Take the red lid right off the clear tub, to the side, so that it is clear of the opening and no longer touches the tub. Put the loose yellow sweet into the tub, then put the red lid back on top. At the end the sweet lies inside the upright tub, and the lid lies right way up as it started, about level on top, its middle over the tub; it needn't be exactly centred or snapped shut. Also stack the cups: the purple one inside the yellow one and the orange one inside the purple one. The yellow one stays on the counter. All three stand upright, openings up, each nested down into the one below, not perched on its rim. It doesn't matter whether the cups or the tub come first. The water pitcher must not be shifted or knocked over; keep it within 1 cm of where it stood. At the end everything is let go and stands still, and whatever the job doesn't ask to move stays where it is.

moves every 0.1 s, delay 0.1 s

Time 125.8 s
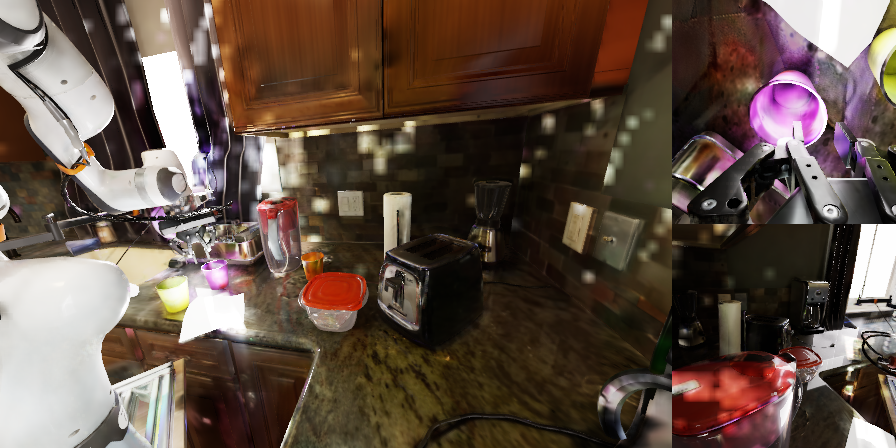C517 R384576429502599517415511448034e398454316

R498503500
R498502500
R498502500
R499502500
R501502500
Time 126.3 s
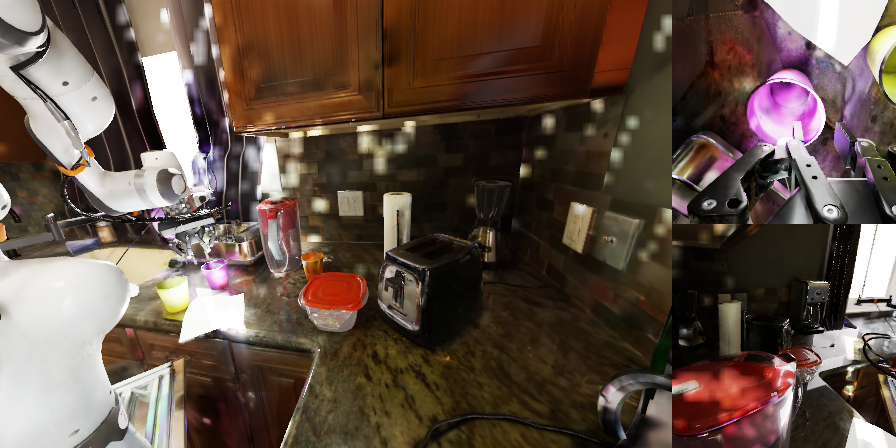C517 R383577429502598517415511448034e398454316

R503501500
R504501500
R504500500
R503500500
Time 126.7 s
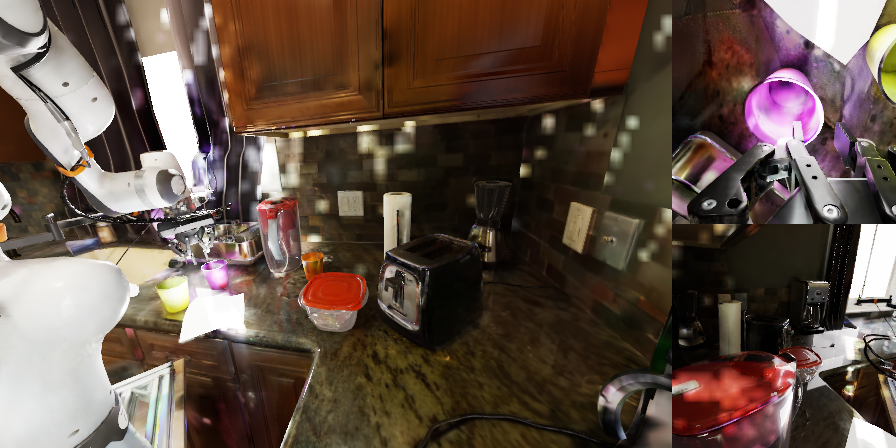C517 R383577429502598517415511448034e398454317

R502500499
hold
hold
hold
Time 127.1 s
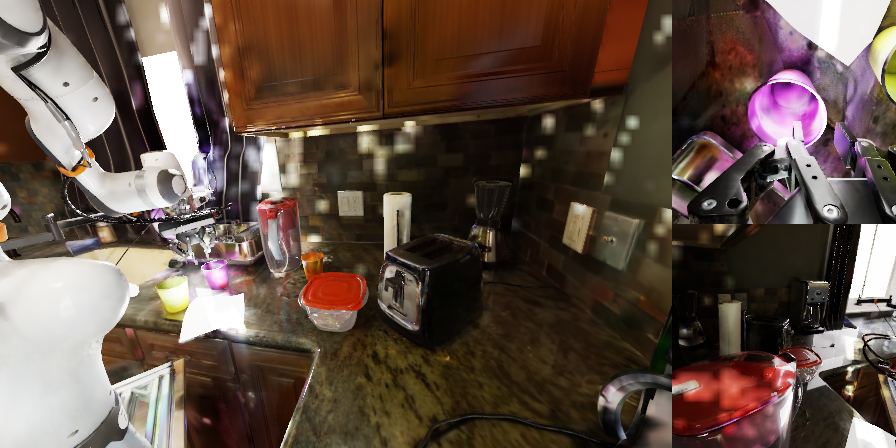C517 R384577429503598517415511448034e398454317

R496505499
R493510499
R493518499
R495525500
R498525500
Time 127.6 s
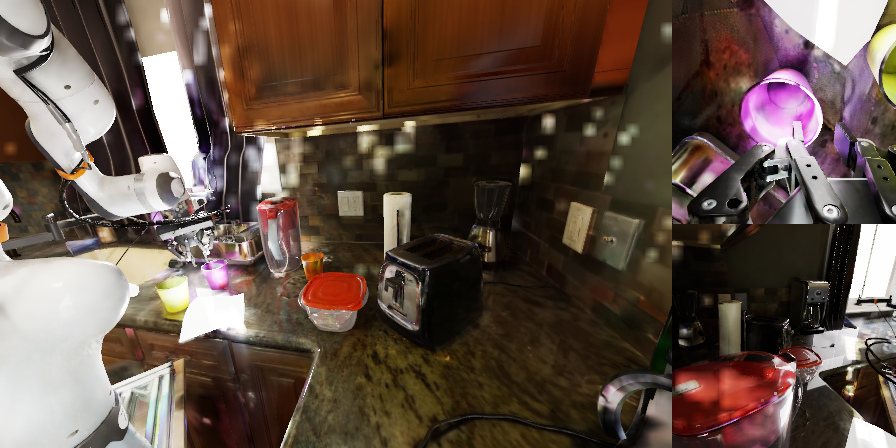C517 R382580429503598518415512448034e398454318

R500523501
R500516501
R500510501
R500504501501500500466
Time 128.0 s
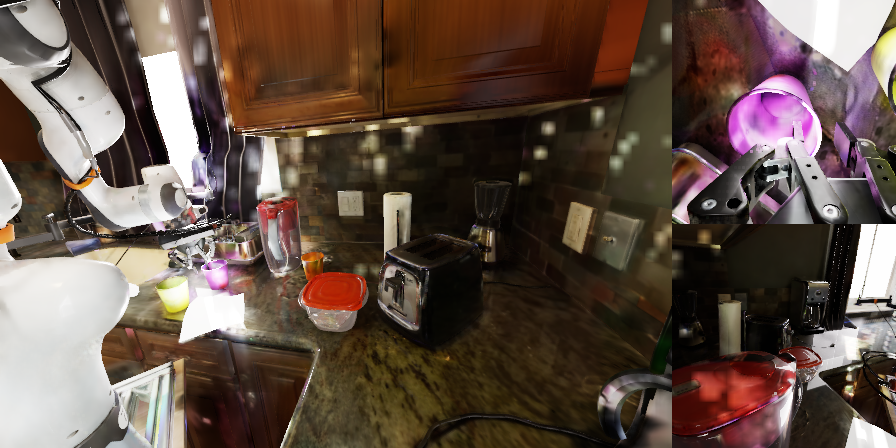C517 R382586428503598517415512448034e397455323

R500501501501500500466
R501500500501501500470
R501500499500501500480
R501499499500500500490
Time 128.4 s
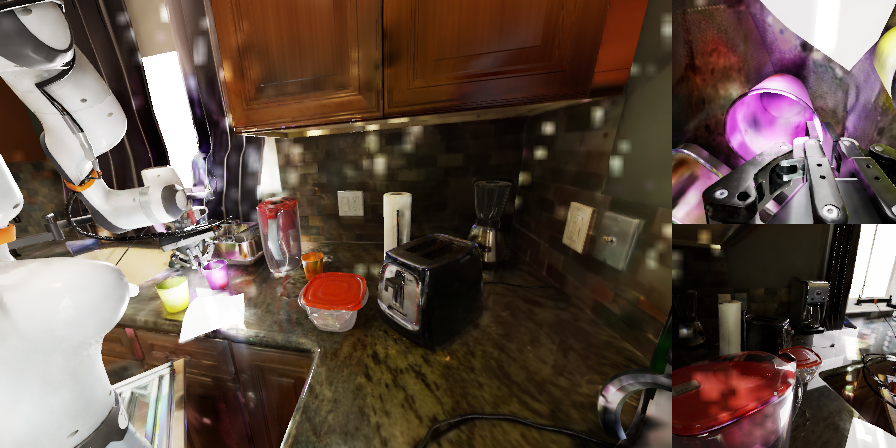C517 R381587429503598518415512448009e397455324

R501499499500500500493
R501492499500500500493
R501484499500500500493
R498466491
R496448483
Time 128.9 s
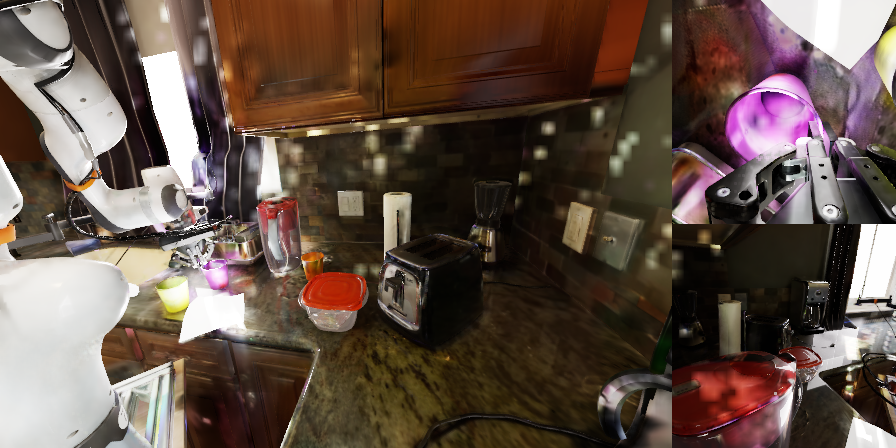C517 R382586429503598519415512448007e397455322

R491436471
R486429461
R477431451
R472437444
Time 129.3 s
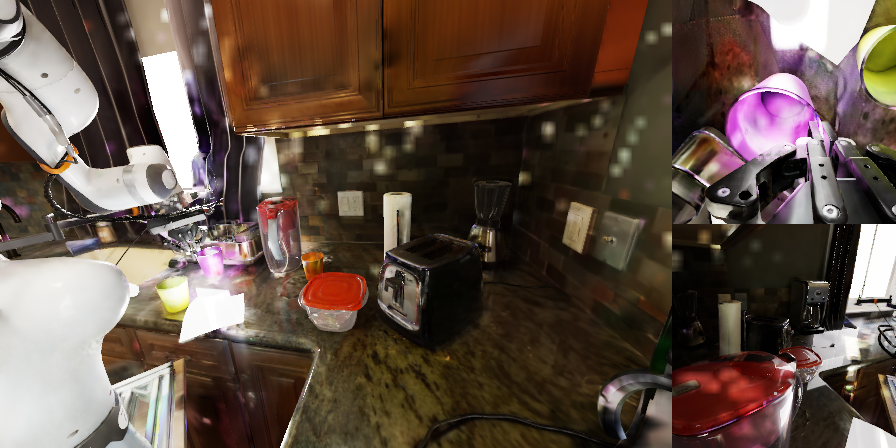C517 R381571425505598519415514449007e398454308

R469454442498499502493
R469469444498499503493
R472481450498500503493
R477489460498500503494
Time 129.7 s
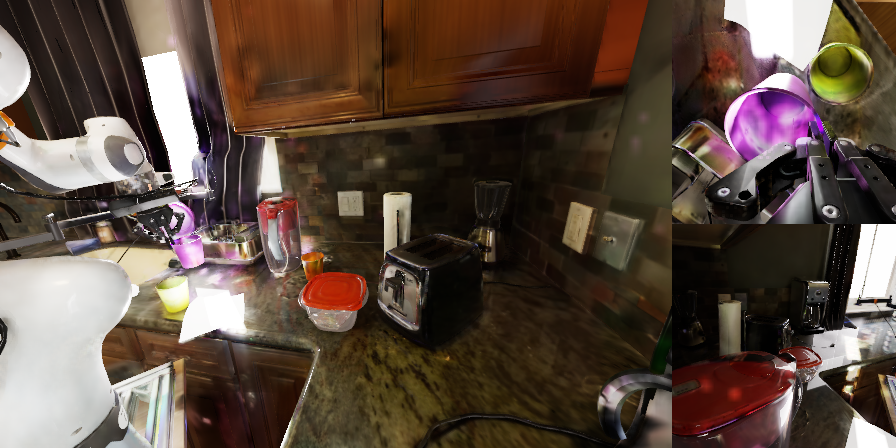C517 R373557412505598520416515449007e399456289

R481498468498500503494
R484505474498500503494
R485508477497500503493
R485508480497500503493
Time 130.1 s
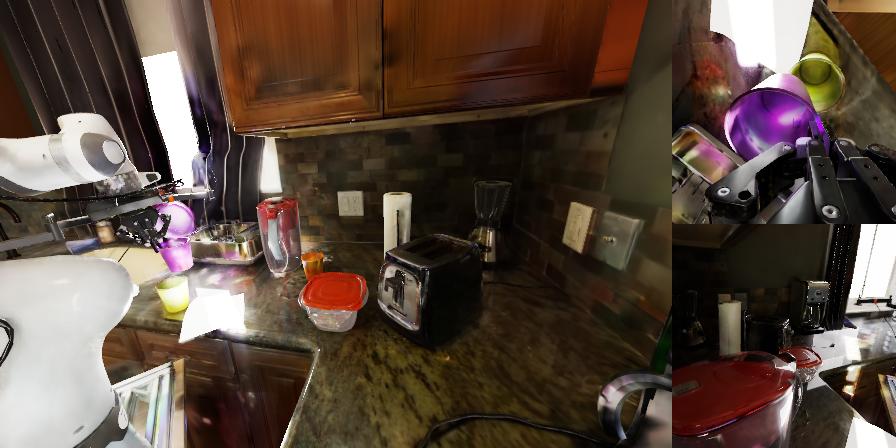C517 R370557405506598520416516449007e400458282

R485506483498499504494
R485503486499499504494
R487503490499499504494
R488503492500500504494
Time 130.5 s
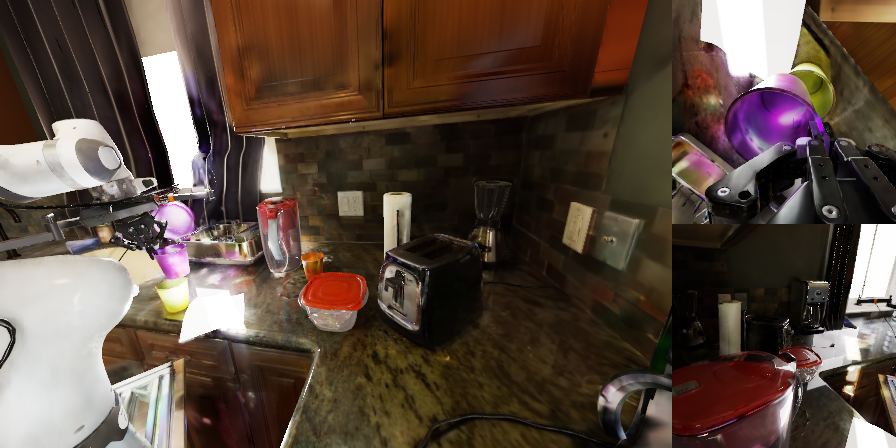C517 R369560402507598518416515448007e400459281

R488505494500500504494
R488505494500500504494
R488503495499499504494
R489501496499499504494
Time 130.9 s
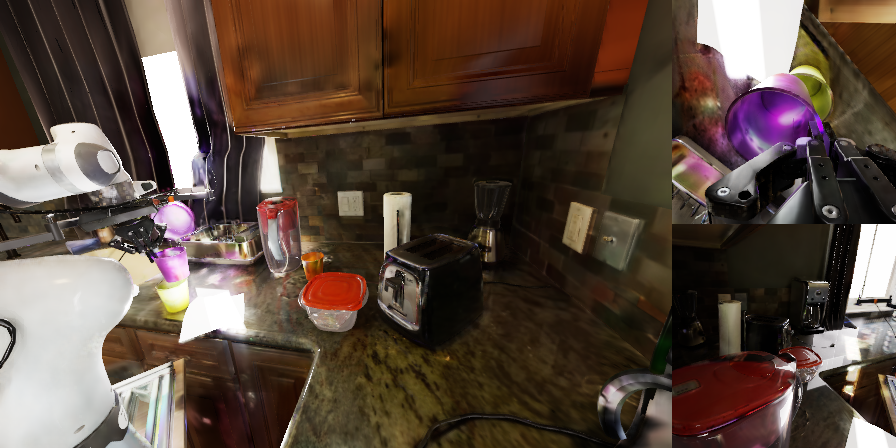C517 R368562401507598519416516449007e400459281

R489499497499499504494
R488498497499499505494
R488498497499499505494
R488498497499499504494
R491498497499499503494
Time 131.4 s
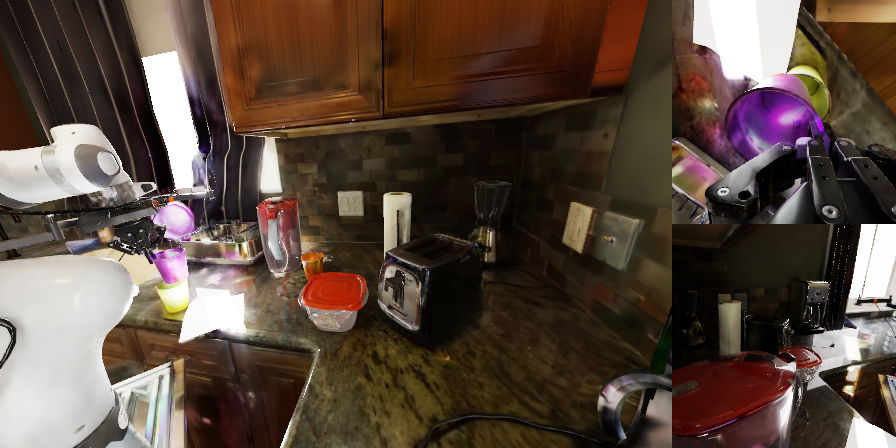C517 R367563400506598518415514449007e400459281

R494498498
R497498500
R500498500
R501498501
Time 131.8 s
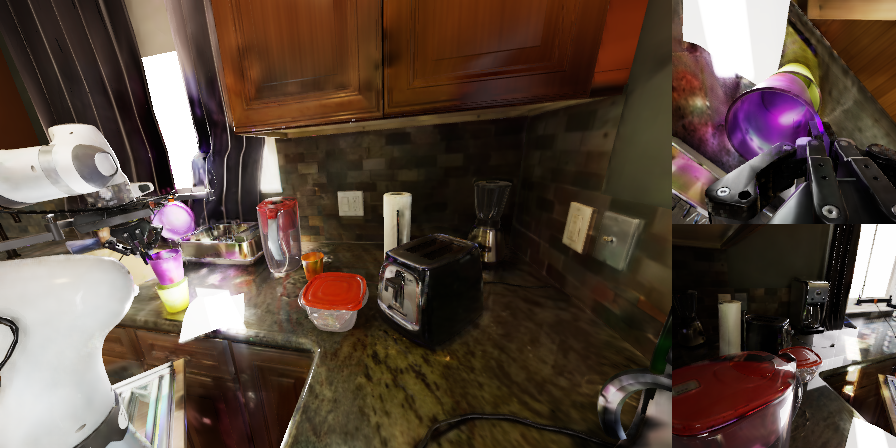C517 R365563400504598518415512449007e401459281

R501498501
hold
hold
hold
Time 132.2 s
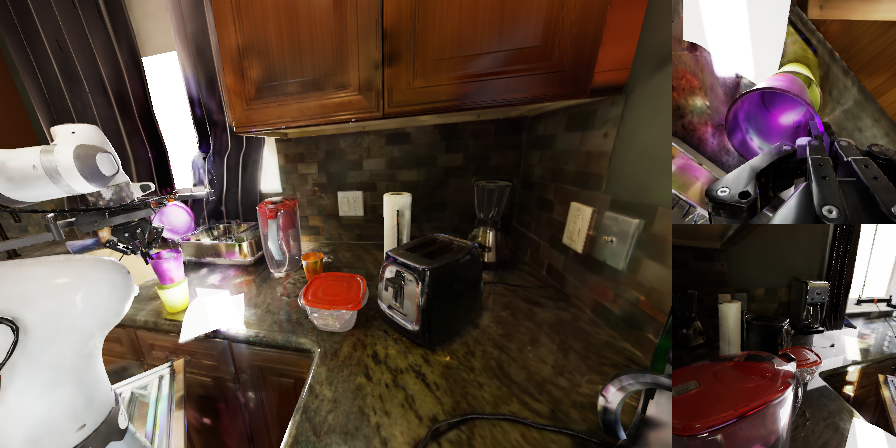C517 R366562400503598518415512448007e401459281

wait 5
R498501500
R495503500
R493504501
R491505502
R489506503
R490506503
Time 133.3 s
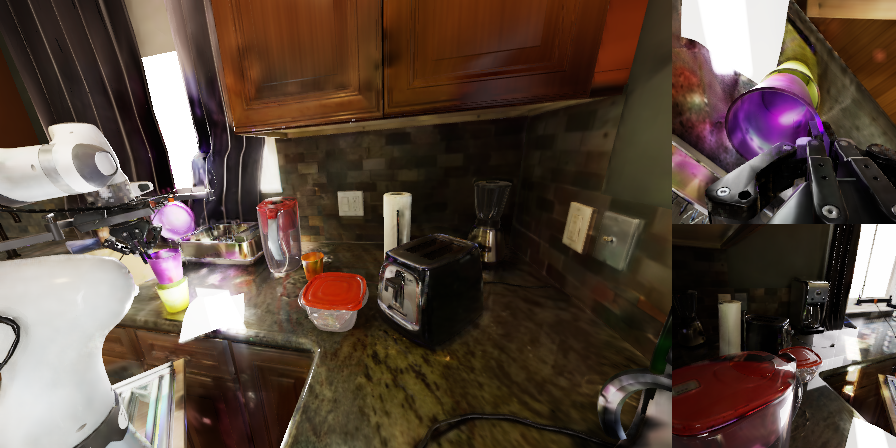C517 R365562400503598518416512447006e401459281

R491506504
R493505504
R494504504
R494504504
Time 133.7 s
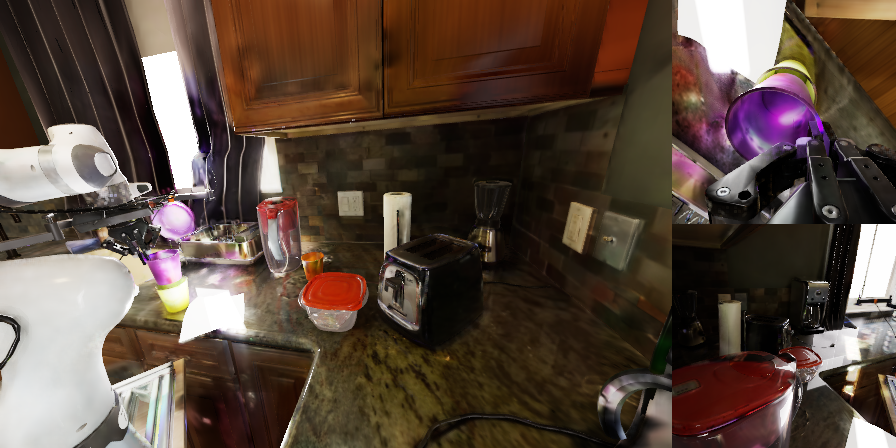C517 R363563400503598517416512447006e401458282

R494504503
R495504503
R497503503
R500502502
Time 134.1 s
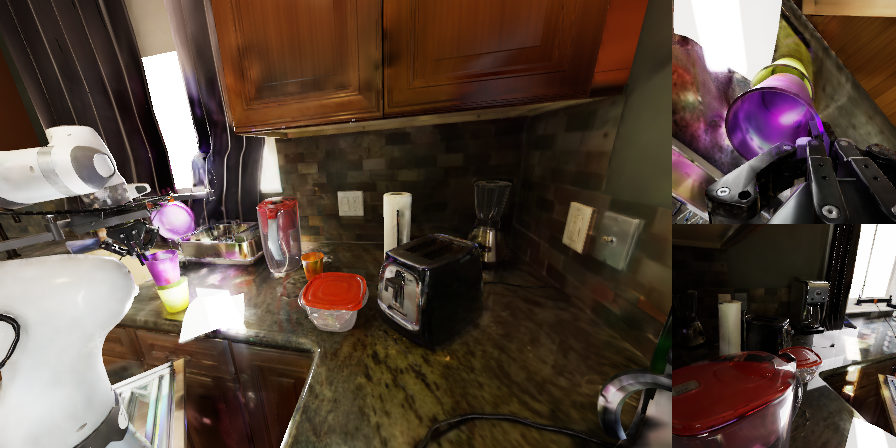C517 R362563400503598518416512448006e400458284

R502500502
R503499501
R503499501
R503499501
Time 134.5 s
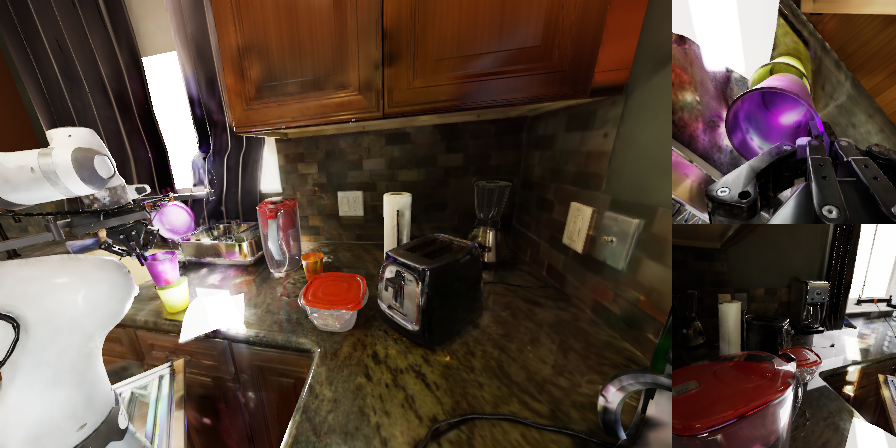C517 R361564401503598517415512448006e400457285

R503499500
R502499500
hold
hold
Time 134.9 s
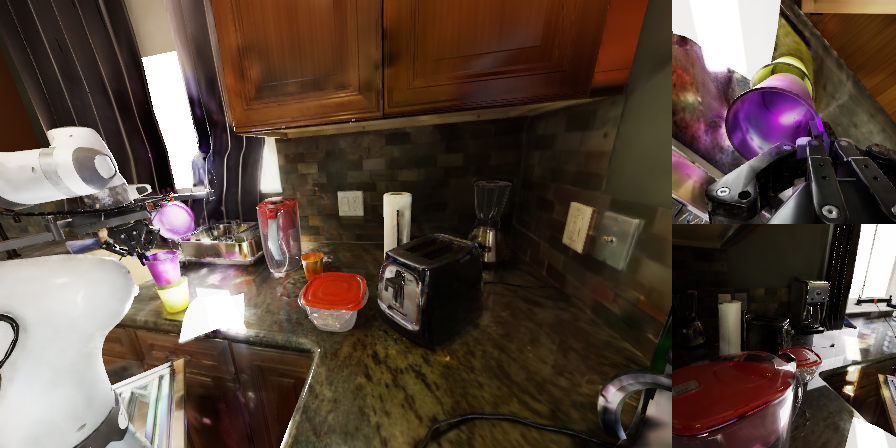C517 R362564401503598517415512449006e400457285

hold
R502501501
R503502504
R503504503
R503507503
R502510502
R501513501
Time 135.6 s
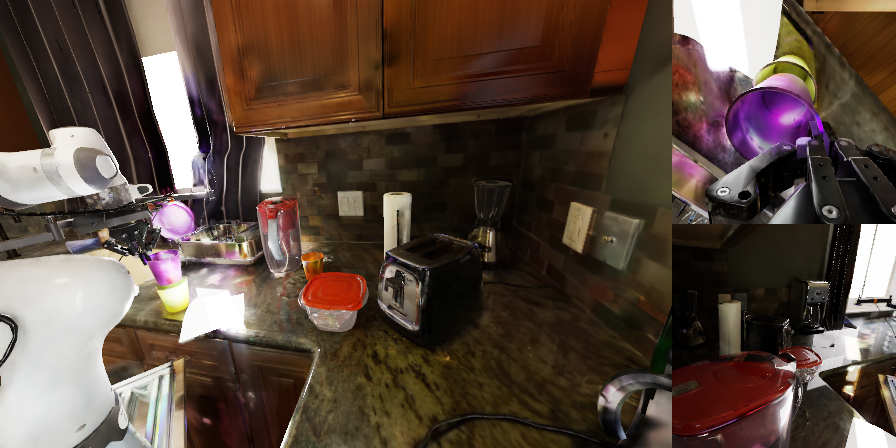C517 R362564402503598518415512449006e399457285

R501514500
R502515499
R502515499
R503514498
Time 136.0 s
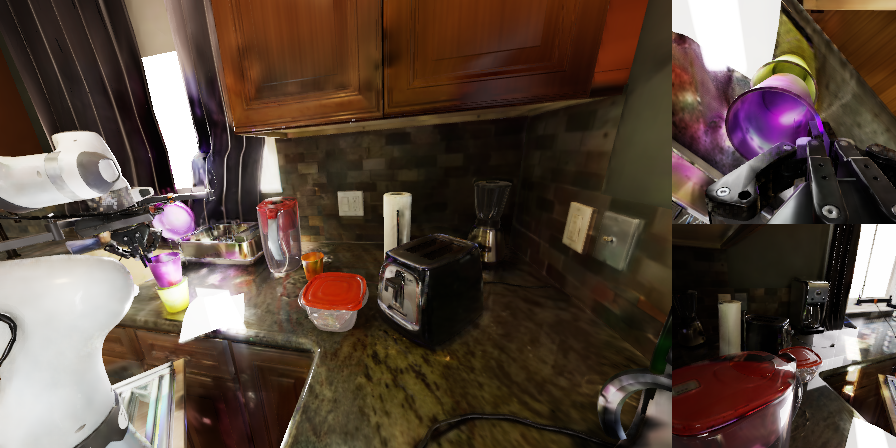C517 R362566402503598518415512449006e399457287

R503515498
R503515498
R502515498
R502515498
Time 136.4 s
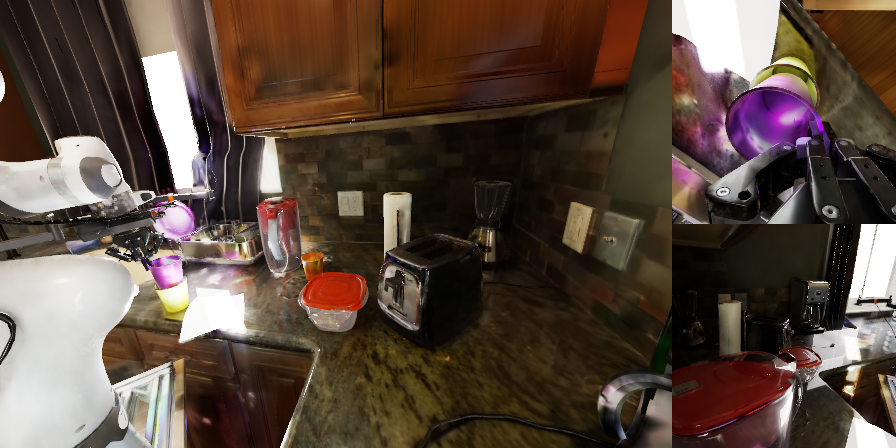C517 R362569402503598518415511449006e398456288

R502515498
R503514498
R503514499
R503513499
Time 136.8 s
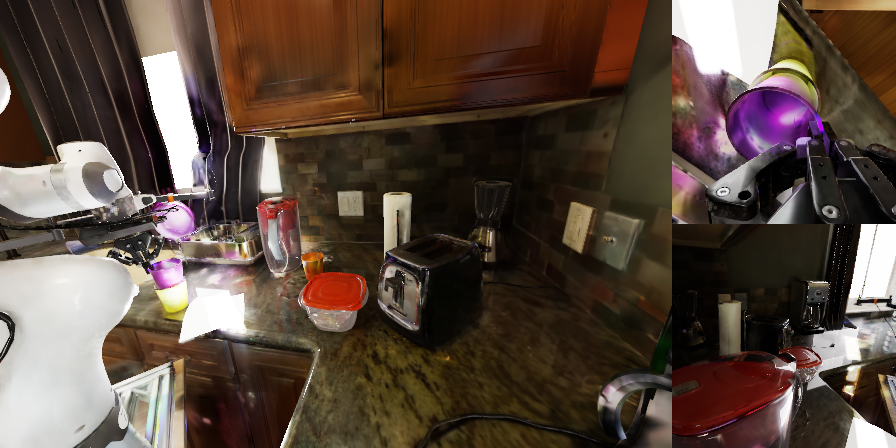C517 R362571402502598518415511449006e398456290

R503513498
R503513498
R500500500500500500494
hold
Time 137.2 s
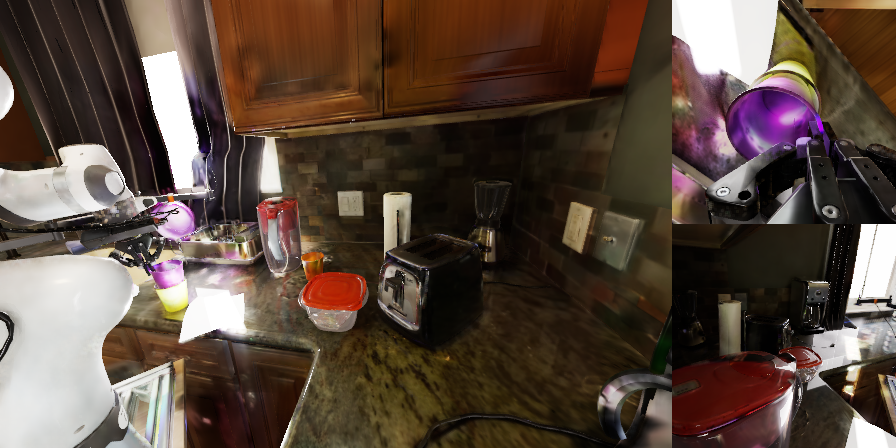C517 R362572402502598518415511449006e398456291

hold
hold
R500500500500500500528
R500500500500500500528
R500500500500500500526
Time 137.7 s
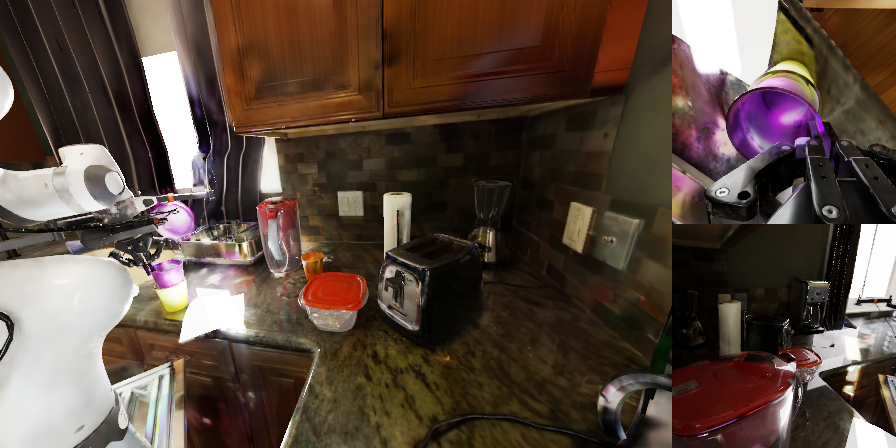C517 R362572403502598518415511449013e398456291

R500500499500500500516
R501491499500500500508
R501482499
R519469499500505501500
